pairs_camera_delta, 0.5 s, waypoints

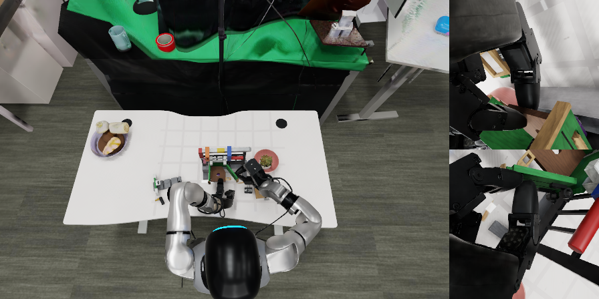R 54 107 987, -90 21 38, 11 -73 67, 0, tips -7 85 123, 3 94 122, -44 50 62. L -15 131 1009, 17 -90 39, -4 -40 -91, 5, tips -13 -82 122, -11 -96 122, -52 -47 58. Camera 1077, -2 -42 -91

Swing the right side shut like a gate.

R: position x=-1 y=+2 z=+0 rotation rx=-0.5 ry=-0.2 rz=+0.1 thumb thumb_x=+0 thumb_y=+0 thumb_z=+0 index index_x=+0 index_y=+0 index_z=+0 | L: rotation rx=+0.0 ry=+0.0 rz=+0.0 grip=-5 thumb thumb_x=+0 thumb_y=+0 thumb_z=+0 index index_x=+0 index_y=+0 index_z=+0
